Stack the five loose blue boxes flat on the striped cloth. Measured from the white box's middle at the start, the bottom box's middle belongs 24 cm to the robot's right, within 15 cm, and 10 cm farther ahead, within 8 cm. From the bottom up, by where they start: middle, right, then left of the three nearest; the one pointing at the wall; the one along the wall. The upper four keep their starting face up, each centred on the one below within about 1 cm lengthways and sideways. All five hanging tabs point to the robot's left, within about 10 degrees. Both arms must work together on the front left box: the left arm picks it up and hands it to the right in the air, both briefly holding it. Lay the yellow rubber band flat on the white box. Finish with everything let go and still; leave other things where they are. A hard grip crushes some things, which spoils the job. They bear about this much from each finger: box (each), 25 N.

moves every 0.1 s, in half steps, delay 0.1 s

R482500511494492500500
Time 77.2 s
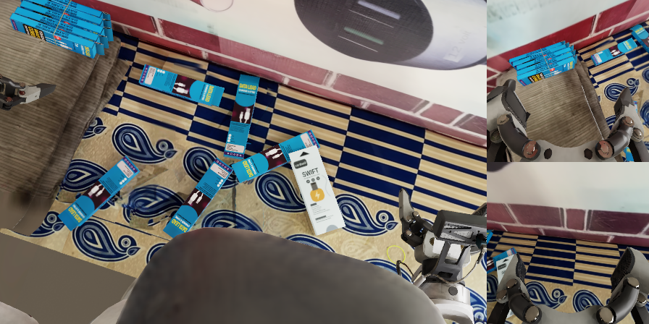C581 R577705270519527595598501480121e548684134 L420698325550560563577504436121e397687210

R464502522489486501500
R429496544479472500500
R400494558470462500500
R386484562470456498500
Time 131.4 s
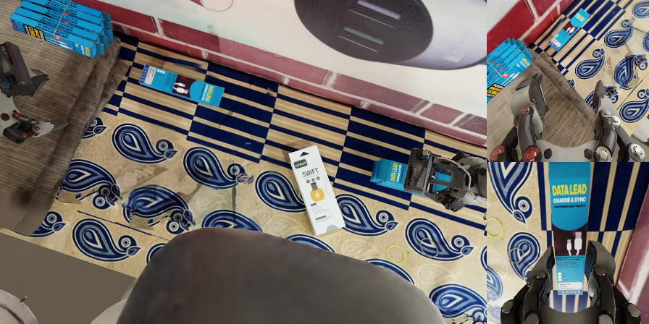C581 R585739274469594510528499596042e592609235 L431705305565569533544501410064e364641211

R500502503500500500518
R500500503500500500513
R500500500
hold
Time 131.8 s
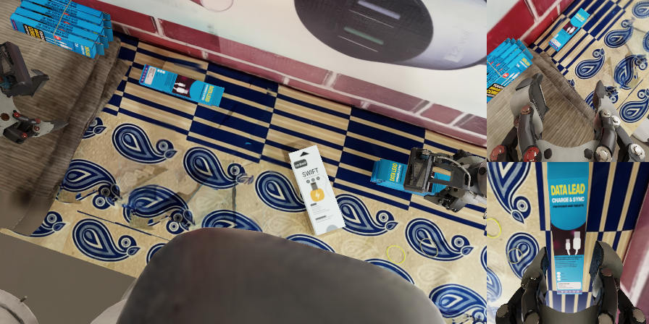C581 R585740274469594510529499596059e591609235 L431705305565569533544501410064e364641211

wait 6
R500486500
R500474500
R492452506
R484438509
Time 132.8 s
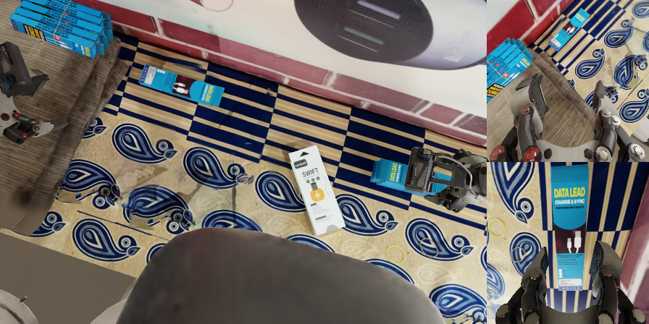C581 R584735274468594510529500596059e590606235 L431705305565569533544501410064e364641211

R442450529503500503500
R404470545
R378486550504498504500
R377490551504498504500
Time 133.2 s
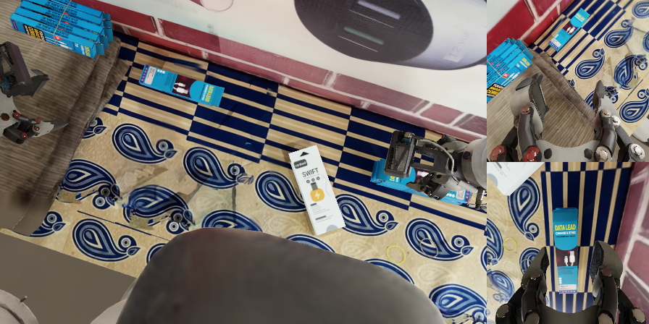C581 R568728282466593513530498595059e584601236 L431705305565569533544501410064e364641211

R378494547504498504500
R375500547504498504500e461514526
R377502546504498504500e462520528
R374500549503498505500
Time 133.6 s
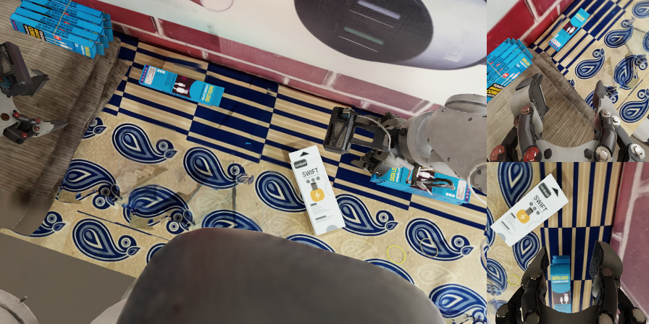C581 R544727292464592516531496595059e575602242 L431705305565569533544501410064e364641211

R377500549503498505500
R376500550504498504500
R377502549504500504500
R374502549504500504500
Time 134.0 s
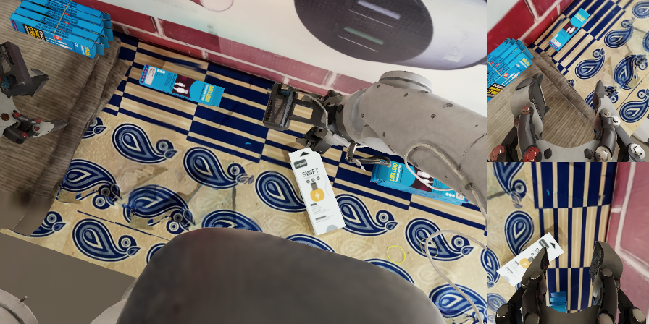C581 R520727302461590518532494595059e565608247 L431705305565569533544501410064e364641211

R377508549504498504500
R377512549504498504500e453562523
R379526546504500504500e456580520
R381538544505500507500
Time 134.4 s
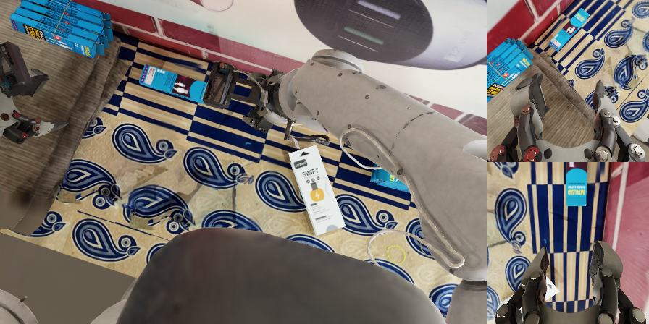C581 R497729312459589522532492594059e553619252 L431705305565569533544501410064e364641211

R389552538503500505500
R395558538
R421548526502500504500e449602492
R446534516e468580488
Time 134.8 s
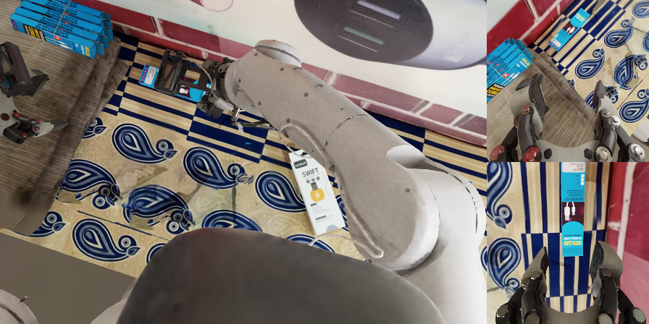C581 R477739319457587523531490595059e542635253 L431705305565569533544501410064e364641211

R476516506
R492506503
hold
hold
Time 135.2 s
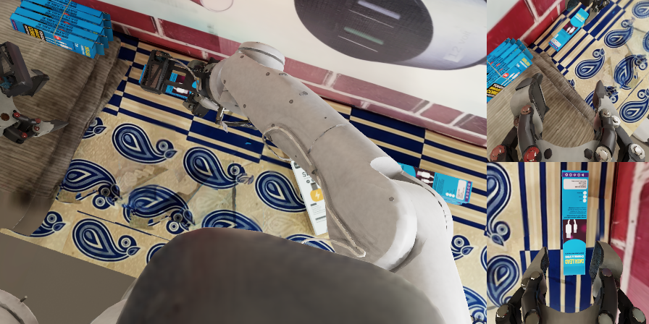C581 R474741320456586524532491594059e539643252 L431705305565569533544501410064e364641211

hold
hold
R504510504
R509522508
R512532508
